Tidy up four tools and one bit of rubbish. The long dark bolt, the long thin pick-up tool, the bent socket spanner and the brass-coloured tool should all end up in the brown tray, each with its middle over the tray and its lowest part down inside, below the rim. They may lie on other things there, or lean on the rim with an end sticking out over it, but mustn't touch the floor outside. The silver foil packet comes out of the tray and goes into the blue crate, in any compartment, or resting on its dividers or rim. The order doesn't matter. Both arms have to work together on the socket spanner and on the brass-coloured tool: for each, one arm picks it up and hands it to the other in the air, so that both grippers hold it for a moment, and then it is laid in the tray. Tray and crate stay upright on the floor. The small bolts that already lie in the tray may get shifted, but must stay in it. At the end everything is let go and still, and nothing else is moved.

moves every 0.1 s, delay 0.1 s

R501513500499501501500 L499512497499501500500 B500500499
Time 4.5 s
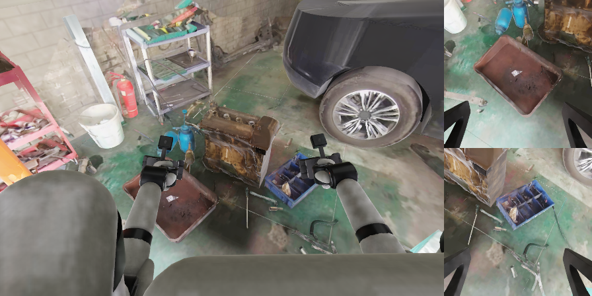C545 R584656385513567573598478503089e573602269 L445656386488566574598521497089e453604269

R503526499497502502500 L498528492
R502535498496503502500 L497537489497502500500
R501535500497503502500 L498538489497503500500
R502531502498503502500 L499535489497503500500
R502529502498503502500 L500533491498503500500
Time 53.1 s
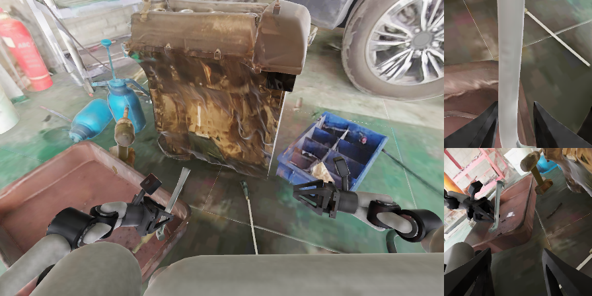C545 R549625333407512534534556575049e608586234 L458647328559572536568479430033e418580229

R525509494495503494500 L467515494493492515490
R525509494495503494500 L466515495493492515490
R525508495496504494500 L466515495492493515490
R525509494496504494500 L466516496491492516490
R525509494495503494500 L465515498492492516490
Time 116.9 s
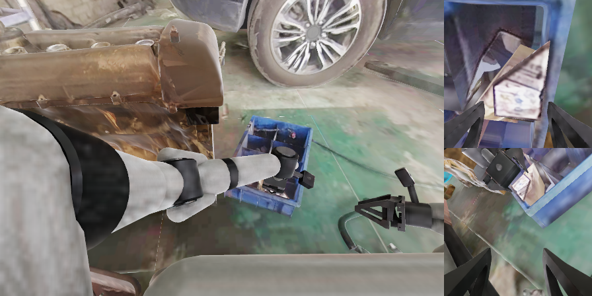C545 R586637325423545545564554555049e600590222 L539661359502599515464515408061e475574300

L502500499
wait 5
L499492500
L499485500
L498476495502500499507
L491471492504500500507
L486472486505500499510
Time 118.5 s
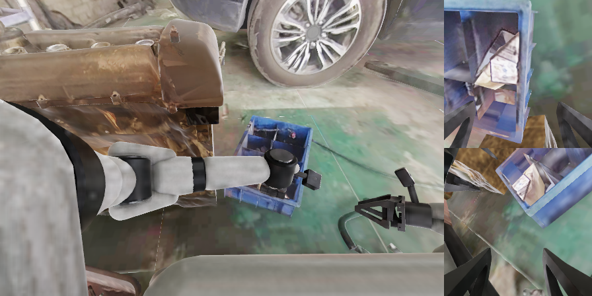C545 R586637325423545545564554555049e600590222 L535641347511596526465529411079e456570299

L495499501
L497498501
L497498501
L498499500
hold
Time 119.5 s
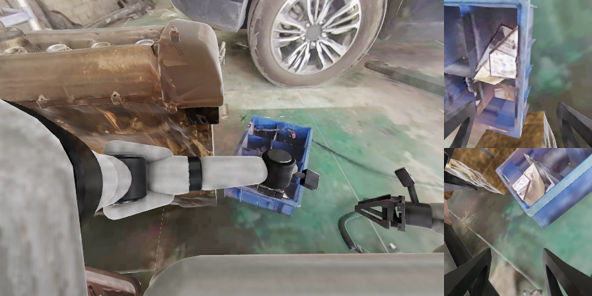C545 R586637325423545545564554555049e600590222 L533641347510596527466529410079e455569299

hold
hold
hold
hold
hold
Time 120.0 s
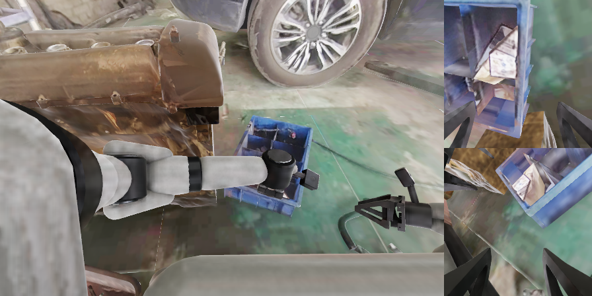C545 R586637325423545545564554555049e600590222 L533641347510596527466528410079e455569299

hold
hold
hold
hold
hold
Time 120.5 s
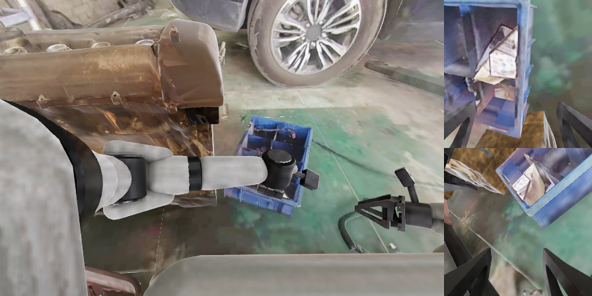C545 R586637325423545545564554555049e600590222 L533641347510596527466529410079e455569299

done
